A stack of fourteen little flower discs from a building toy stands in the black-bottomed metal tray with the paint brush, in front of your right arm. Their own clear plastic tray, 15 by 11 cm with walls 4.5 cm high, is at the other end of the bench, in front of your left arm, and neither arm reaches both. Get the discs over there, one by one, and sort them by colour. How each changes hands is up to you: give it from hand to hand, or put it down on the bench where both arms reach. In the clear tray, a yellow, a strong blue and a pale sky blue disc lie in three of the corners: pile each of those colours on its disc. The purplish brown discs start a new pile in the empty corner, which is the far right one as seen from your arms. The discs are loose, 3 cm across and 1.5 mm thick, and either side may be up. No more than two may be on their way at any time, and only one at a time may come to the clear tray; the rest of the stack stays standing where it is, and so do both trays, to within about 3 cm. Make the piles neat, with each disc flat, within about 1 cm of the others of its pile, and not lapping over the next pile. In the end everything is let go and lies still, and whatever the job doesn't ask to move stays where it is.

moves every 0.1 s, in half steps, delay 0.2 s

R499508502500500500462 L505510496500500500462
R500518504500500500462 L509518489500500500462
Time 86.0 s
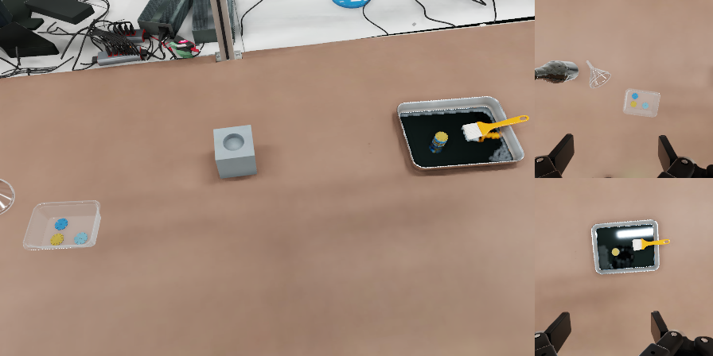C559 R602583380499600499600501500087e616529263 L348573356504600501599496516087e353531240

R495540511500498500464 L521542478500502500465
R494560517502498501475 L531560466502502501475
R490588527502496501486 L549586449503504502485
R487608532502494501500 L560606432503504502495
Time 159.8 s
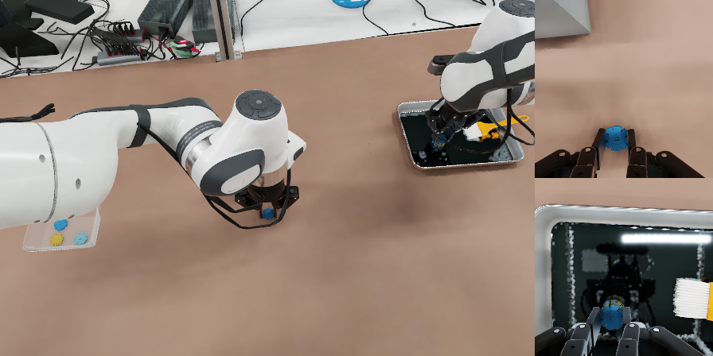C559 R595693396497600500599503512028e609551306 L488698348500600500600500503027e402582281

hold
hold
hold
hold
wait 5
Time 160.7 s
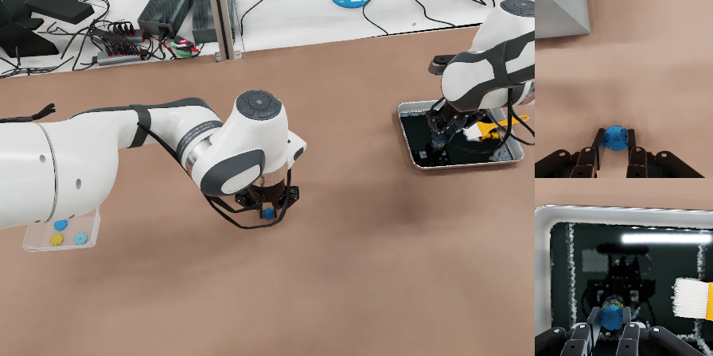C559 R595693396497600500599503512028e610551306 L488698348500600500600500503027e403582281

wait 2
R499490497 L498492499500500500482
R501480498 L498480499
R492456495 L494452498
R482434491 L489424498
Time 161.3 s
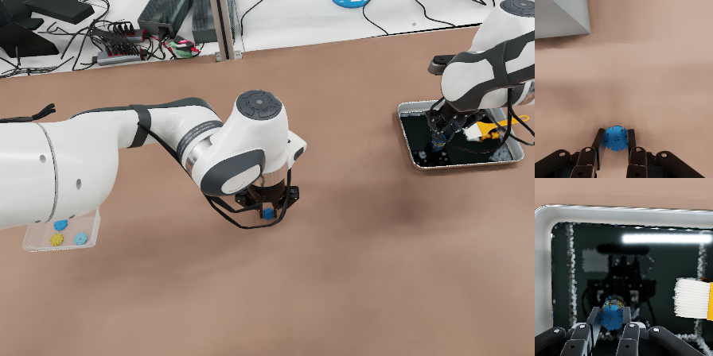C559 R595693396497600500599503512028e610551306 L488698348500600500600500503027e403581281

R446432473 L456394498
R414438457 L423374494
R383456437 L374390486
R365474426 L334412474
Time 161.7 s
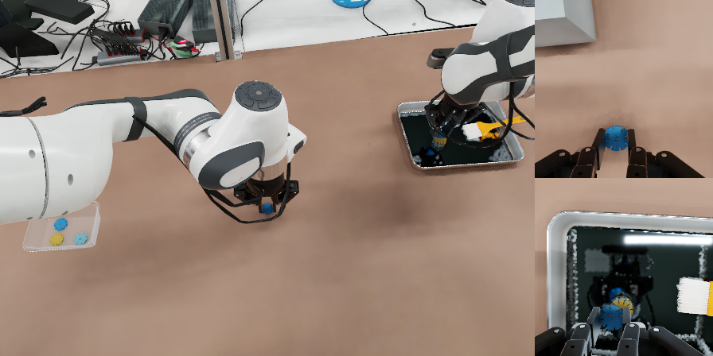C559 R589686395495600500599505514028e608548302 L486690351499600501600501504027e399576280

R363484422 L311442465497504498490
R367488427500504496500 L306464459498504496490
R372488433502504494500 L308476456499506494490
R376488438503504495500 L313478452499506494490
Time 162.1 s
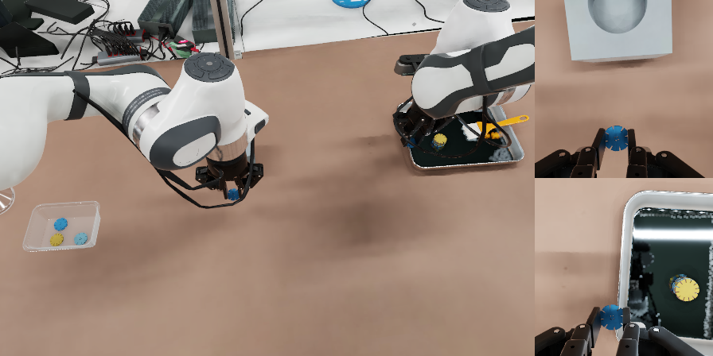C559 R567684384494600498599506514028e602545298 L462682353497600500600503505027e388562277

R377488440503504495500 L317478452500506493490
R376488442503504495500 L320474454502506494490
R376488445506504494500 L321474457504504493490
R374488448506504494500 L322474460504504493490
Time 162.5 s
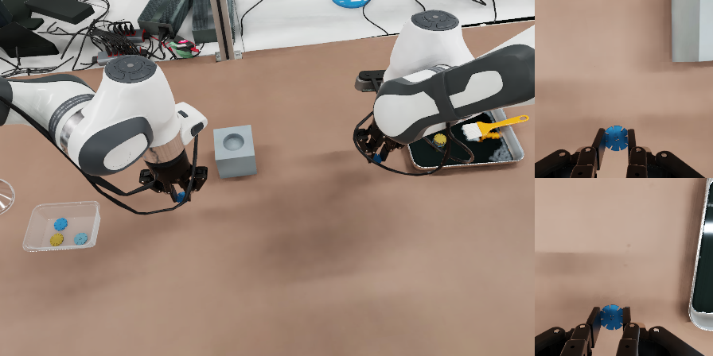C559 R545684373495600497599506514028e596545294 L435682351498600498600503504027e376551273

R369490452506504494500 L322476462503504495490
R367492455505504496500 L321476464505504496490
R363498458503504495500 L325478466505504496490
R363502458503504495500 L327478466505506496490
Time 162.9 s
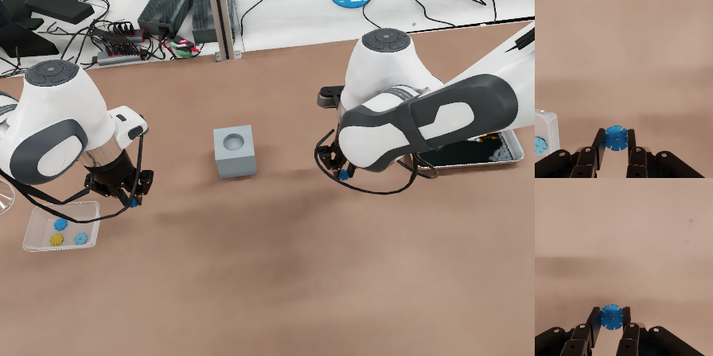C559 R525683363495600498599506514028e589546291 L408681349498600497600502505027e366544267

R365510459502504494500 L329480467506506494490
R362514459503504492500 L330482470506506494490
R377528466503504492500 L362508471507504497490
R390540475503504492500 L395536475507504497490
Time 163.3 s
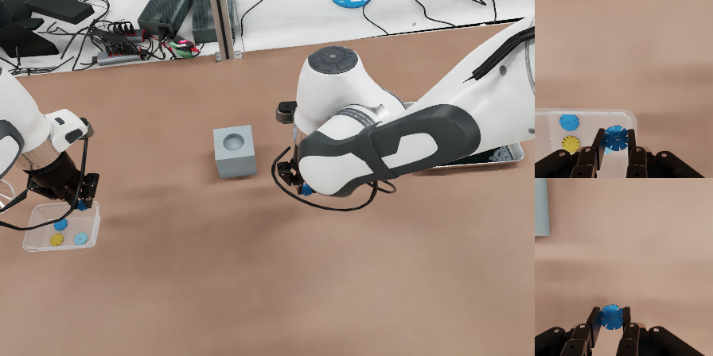C559 R507683354494600498599506514028e583548290 L384681348499600497600502504027e359540262

R420552487503504495500 L446556477507504497490
R443560499504504493500 L481566481505506496490
R467554510504504493500 L500560488504506498490
R479544518505504496500 L504548493506506499490
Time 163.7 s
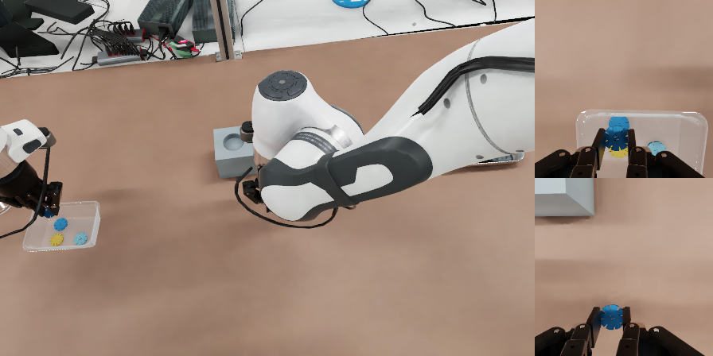C559 R490689346495600497599505514028e574555291 L368688345499600498600501506027e355540263

R486530522507502497500 L501530498506506499490
R489520521507502497500 L500516500506504499490
R489510521508502498500 L499504502504504500490
R489506521508502498500 L499496502506504502490
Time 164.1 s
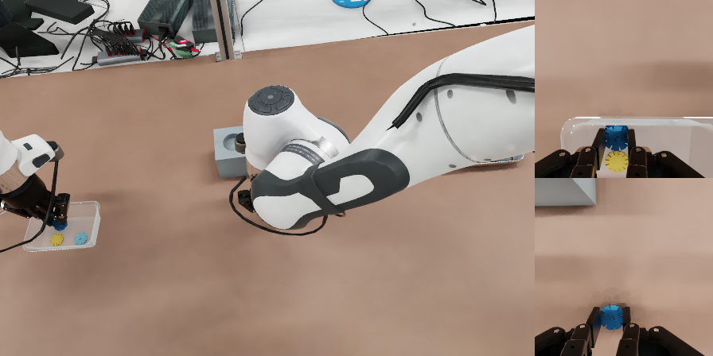C559 R489694346496600496599504513028e571559293 L368695344500600497600500504027e354543267

R492502521508502498500 L498494503506504502490
R493502519508502498500 L499494502506504499490
R493502519508502498500 L499494502506502499490
R493502519508502498500 L499494502506502499490
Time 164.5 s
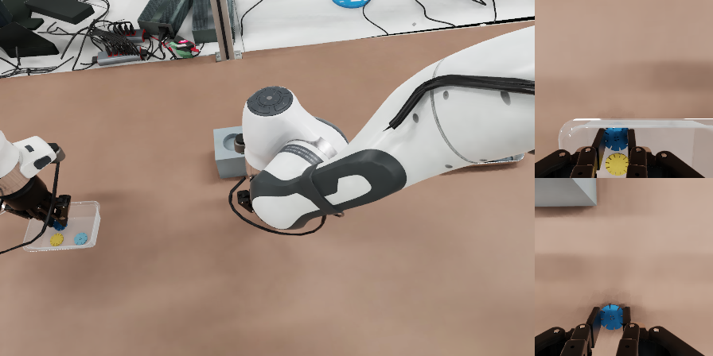C559 R489695346496600496599504513028e571560293 L368695344500600497600500504027e354543268

R493504515507502497500 L498494499
R492504509 L499496494
R495504504 L498496492
L497494493
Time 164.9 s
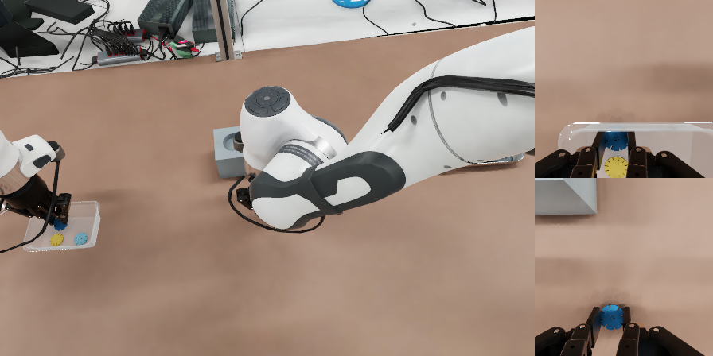C559 R488695348497600499599503513028e570560293 L368695345500600499600500504027e354543268

L496492495
L498492496
L499494497
L501496498
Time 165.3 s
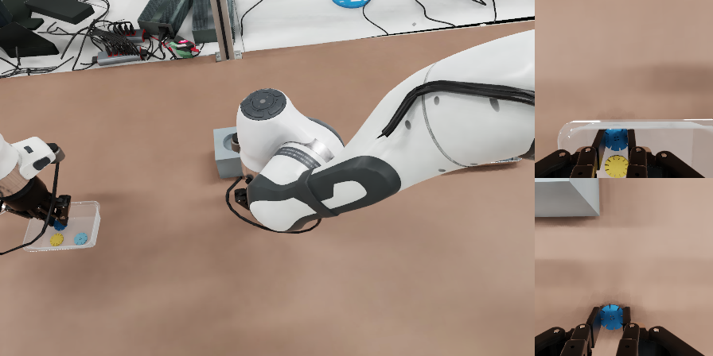C559 R488695349498600500599502513028e569561293 L368695344500600500600500503027e354543267

hold
hold
hold
hold
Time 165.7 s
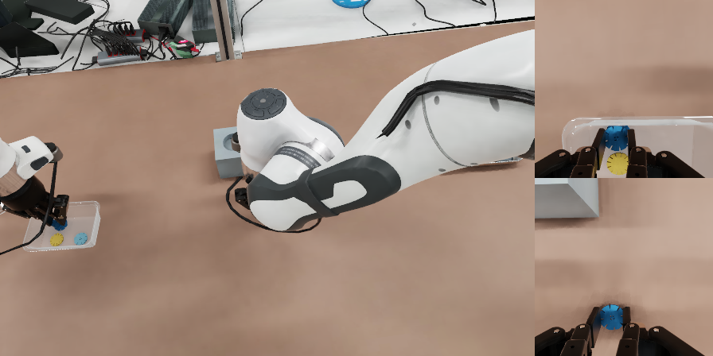C559 R488695349498600500599502512028e569561293 L368694344500600500600500503027e354542267

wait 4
R502502497 L500508500
R502508497 L500512500
R502508497 L500514500
R500510496 L500514500
R500508496499500502521 L501514503500500500514
R499508497499500502521 L501512503500500500507
R501496498499500502519 L501498506500500500507
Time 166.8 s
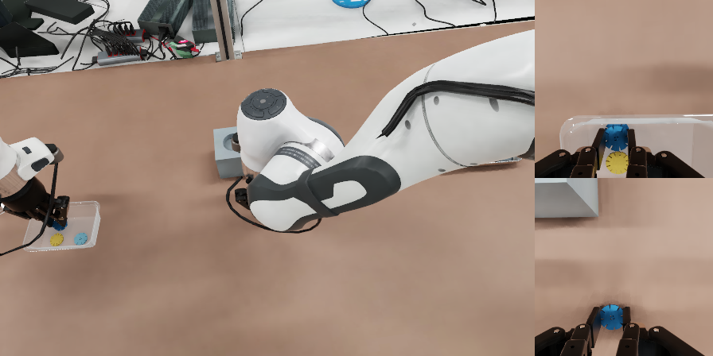C559 R488696349498600500599502512030e569561293 L368695344500600499600500502027e354543267

R501486498499500502509 L501486506
R511462502 L501458506
R522440507 L500430504
R556426519 L527404503
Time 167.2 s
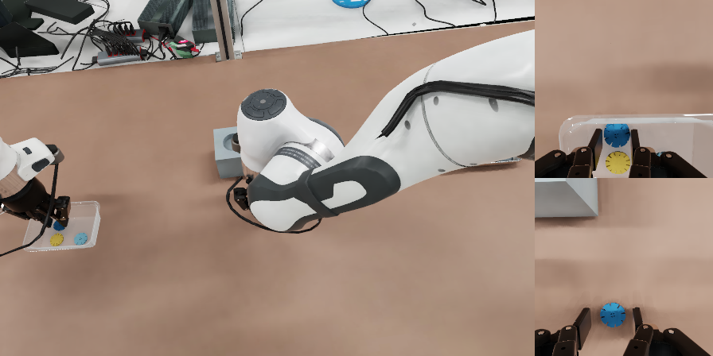C559 R488696349498600500599502512049e569561293 L368695344500600500600500502033e354542266

R593422526 L557390501
R629438535 L607416500
R650456536 L646446498
R658472535 L672478498497494498516
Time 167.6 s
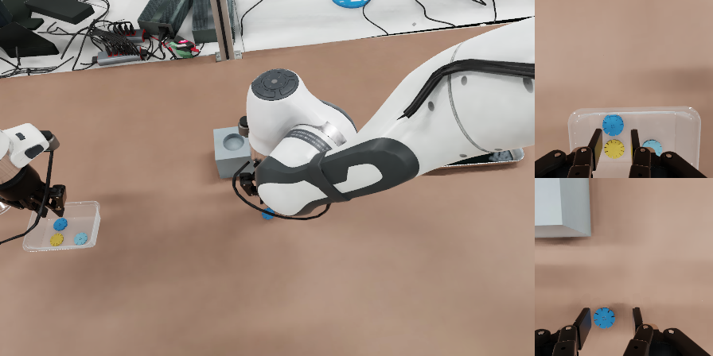C559 R493688355497600502599503512049e574556293 L372683345500600501600500501033e355538260

R657484534 L680496501496494500516
R651488535 L678504507496494500514
R644490538 L674510514494494501500
R642490541 L673512518494494501500
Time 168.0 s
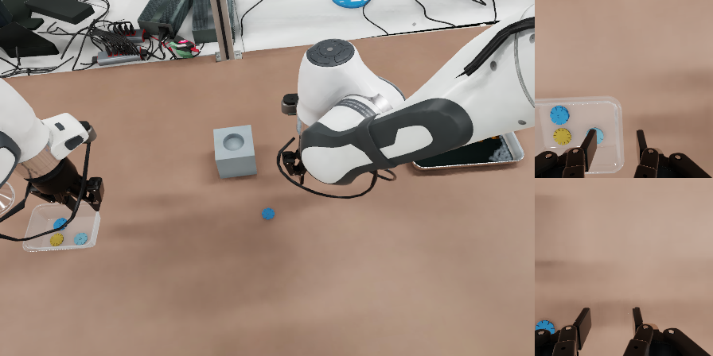C559 R519684365499600500599501511049e585549293 L399677344501600502600499500050e362538258

R640490544 L674514521496494502500
R639490546501498506500 L676514522496494502500
R636490547501498506500 L676516522496492502500
R636490547501498506500 L676516522496492502500
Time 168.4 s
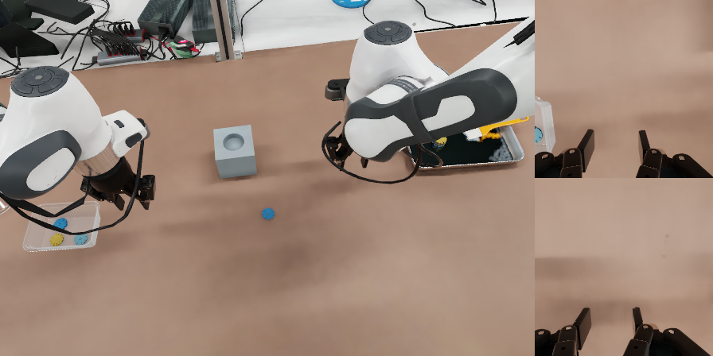C559 R542684374500600499599500512049e593546295 L425677344501600502600499499050e370542263

R634490547501498506500 L677516523496494502500
R634490550501498506500 L677516523496494502500
R633490552501498506500 L679518524496494502500
R633492552500498507500 L679530524498494503500
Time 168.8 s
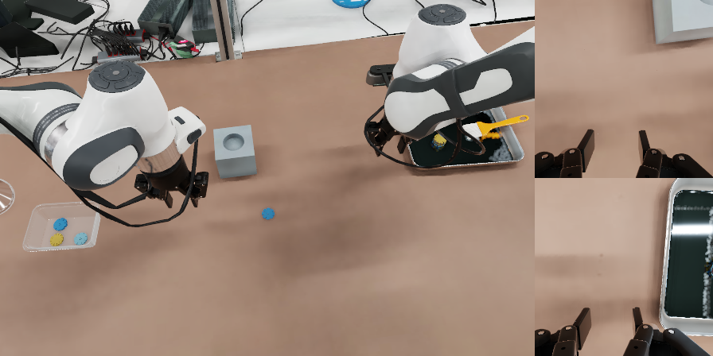C559 R561684382500600499599500511049e599545296 L448676345502600501600498500050e378548269

R632492553500498507500 L679542524497494505500
R617502551501498506500 L656566524497494505500
R599512549501498506500 L631588525498494503500
R562534537501498506500 L585600526500494504500
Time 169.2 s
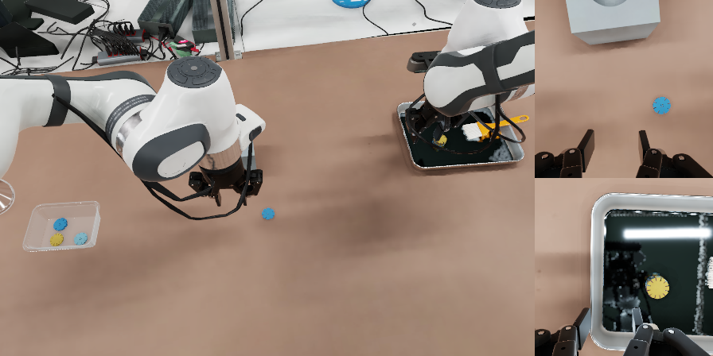C559 R586684390499600499599501511049e607545299 L476678345502600500600498499050e391561275

R534552529498498506500 L553602524500492504500
R508554521501498506500 L528584523500494504500
R494550520501498506500 L516564520501494506500
R491536518501498506500 L514544516502494504500
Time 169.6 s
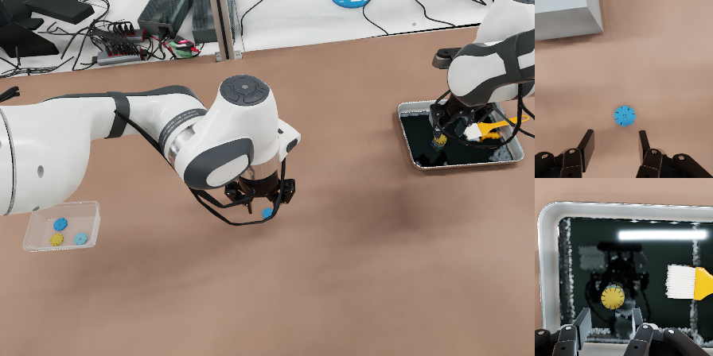C559 R596687393499600499599501511049e610547302 L486689346502600499600498500050e399573279

R491524518501498506500 L511530512502496504500
R491512518504498505500 L511520509504496505500
R492506516504498505500 L510516506504496505500
R491504513504498505500 L508516505504496505500
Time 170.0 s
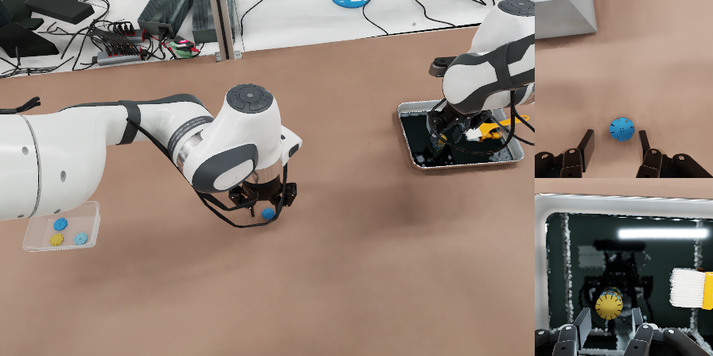C559 R596693394499600498599501512049e610550305 L487695348502600498600498501050e400578280

R491502513504498505500 L507516504502496504500
R491502513 L507516504502496504500
R492504512 L505514503
R494504510 L503510502
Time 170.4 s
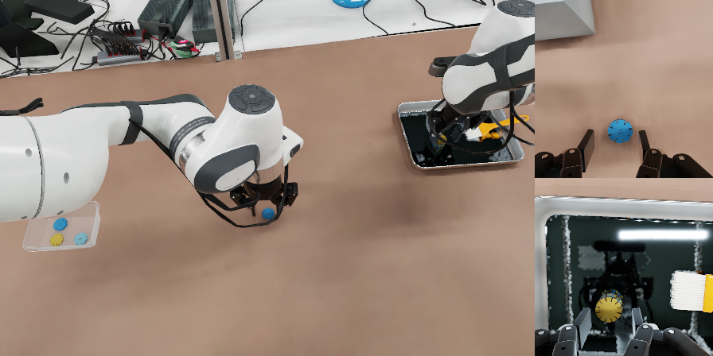C559 R596693394499600499599501512049e610550305 L487696348501600499600499502050e401579280

R496504507 L502504501
R497502505
L497496501
L497496501
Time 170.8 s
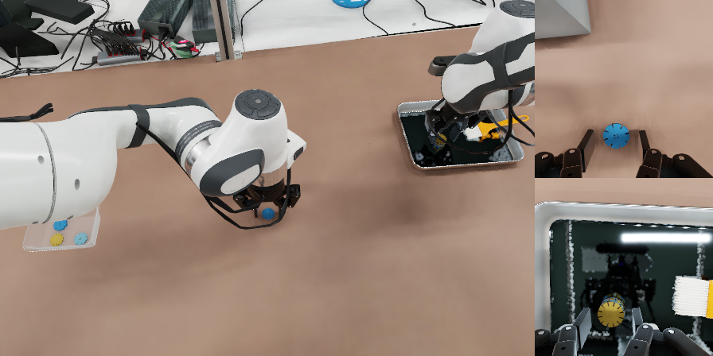C559 R595693395497600500599503512049e610551306 L488697348500600500600500502050e403581280

hold
hold
hold
hold
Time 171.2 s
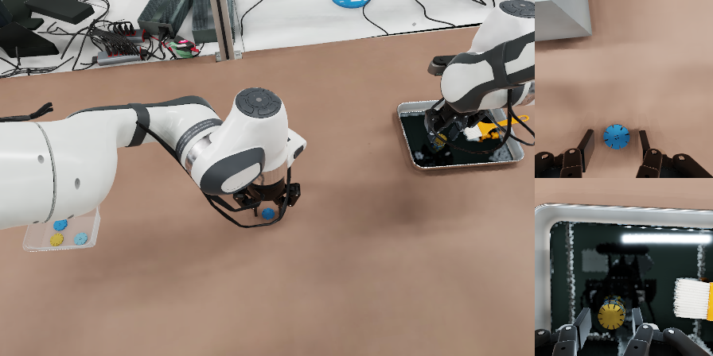C559 R595693396497600500599503513049e610551306 L488697349500600500600500503050e403581280

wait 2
R500500500500500500490 L499504497
R500502500500500500490 L499508497
R500502500500500500492 L499510497500500500490
L499512497500500500490
L500510500500500500492
L500508500
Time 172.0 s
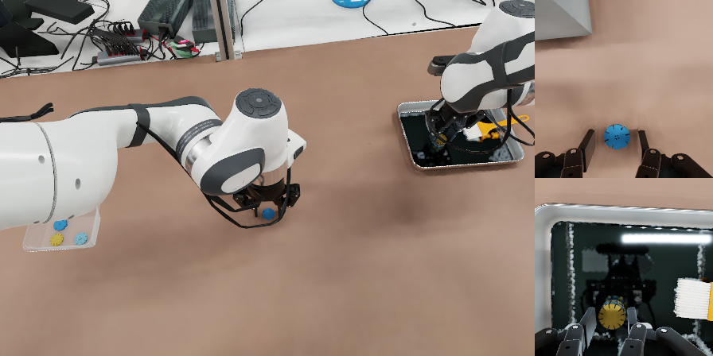C559 R595693396497600500599503513039e609551306 L488697348500600500600500503044e403581280

L502506501
L502504501
L502504501
L502504501
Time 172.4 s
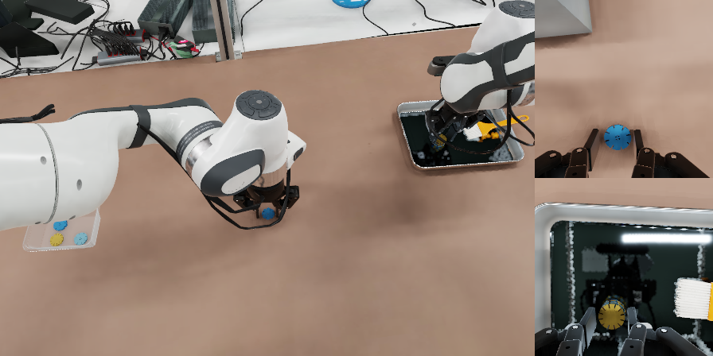C559 R595693396497600500599503513039e609551306 L487698348500600499600500503040e403581280

L502502501
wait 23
R500498500
hold
hold
hold
hold
hold
hold
hold
hold
R500500500500500500489 L500500500500500500484
R500500500500500500489 L500500500500500500484
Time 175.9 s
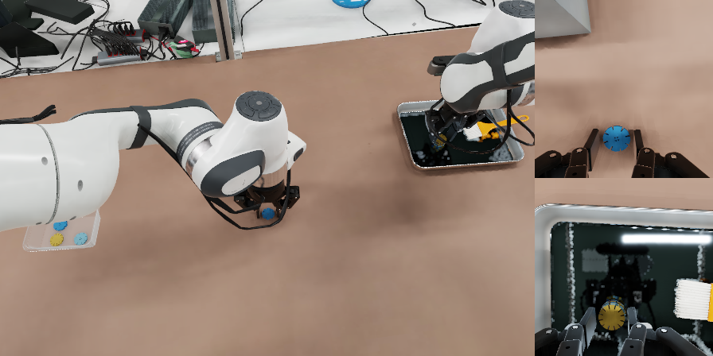C559 R595693396497600500599503513039e609551306 L488698348500600500600500503040e403581280

R500500500500500500490 L500502500500500500486
L498500499
L498498499
hold
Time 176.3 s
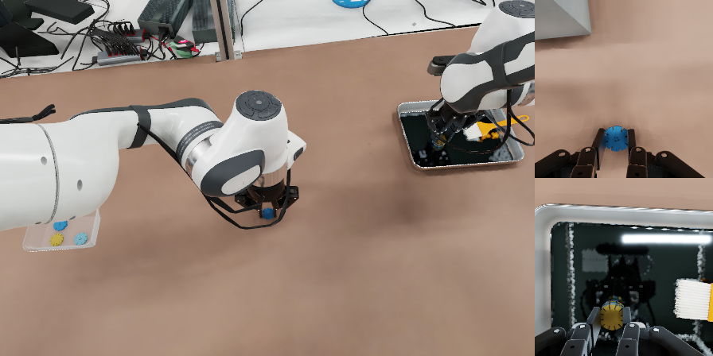C559 R595693396497600500599503513028e609551306 L488698349500600500600500503027e403581280

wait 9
R500490500 L498486499500500500482
R500480500 L498476499500500500482
R492456497 L494448498500500500482
R485436490 L489424498
R448434469 L455404493
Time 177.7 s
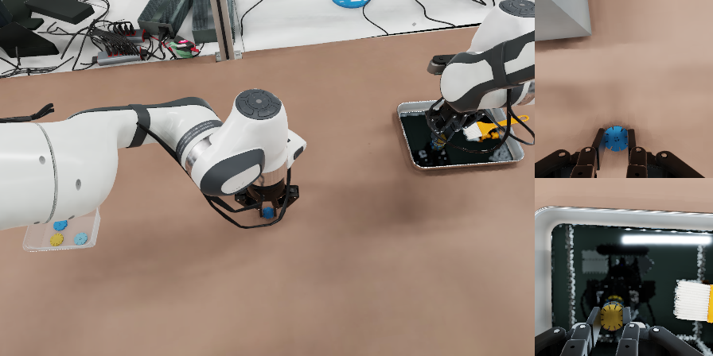C559 R595693397497600501599503513028e609551306 L488697349500600501600500503027e402580280

R417438447 L419394486
R385458427 L373412480493500503490
R371476413494504498500 L339434473492502502490
R369488407495504497500 L322462467491504499490
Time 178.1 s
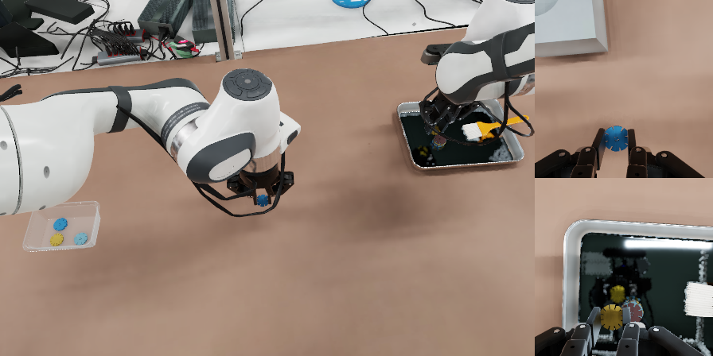C559 R584685395496600502599504514028e607548302 L481683352500600503600500504027e396569278

R376492409495504497500 L320480463492504497490
R381492415496504495500 L323490461495504497490
R384490421499504494500 L329492462496506495490
R386490425500504493500 L334490463498506496490
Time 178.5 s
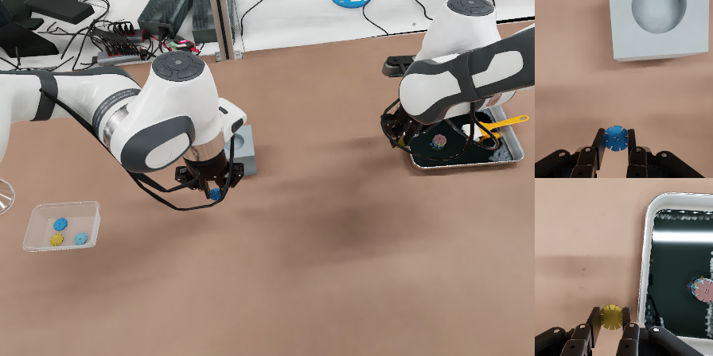C559 R560684384494600500599506514028e600546297 L453679351498600501600502505027e384555274

R385490427500504493500 L336486467498506496490
R384492429502504494500 L337486472498506496490
R384492433502504494500 L340484476499506494490
R382492439502504494500 L339486480500506496490
